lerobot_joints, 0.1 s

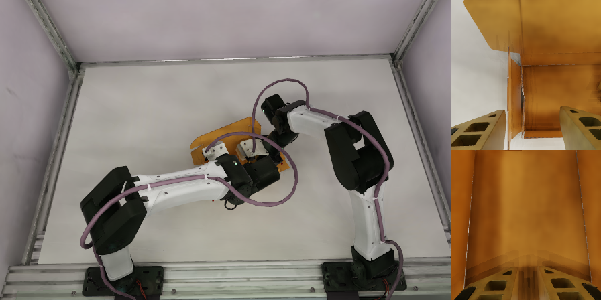R joints 26 124 83 -47 -38 -88, 316 -39 15, -24 56 -79, 92 40 0, 12. L joints -62 103 74 -57 -39 -86, 247 55 103, 58 24 -78, 41 -91 2, 39. Camera -141 21 943, 49 2 -87, -1 -100 -3
{"right_j1.pos": 26.0, "right_j2.pos": 124.3, "right_j3.pos": 83.4, "right_j4.pos": -46.8, "right_j5.pos": -37.5, "right_j6.pos": -87.7, "right_grip.pos": 13, "left_j1.pos": -62.1, "left_j2.pos": 103.0, "left_j3.pos": 73.7, "left_j4.pos": -57.1, "left_j5.pos": -39.0, "left_j6.pos": -86.0, "left_grip.pos": 42}

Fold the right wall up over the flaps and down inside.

{"right_j1.pos": 26.0, "right_j2.pos": 124.6, "right_j3.pos": 83.1, "right_j4.pos": -46.8, "right_j5.pos": -35.4, "right_j6.pos": -87.8, "right_grip.pos": 12, "left_j1.pos": -62.4, "left_j2.pos": 100.9, "left_j3.pos": 73.9, "left_j4.pos": -61.4, "left_j5.pos": -38.9, "left_j6.pos": -86.5, "left_grip.pos": 43}
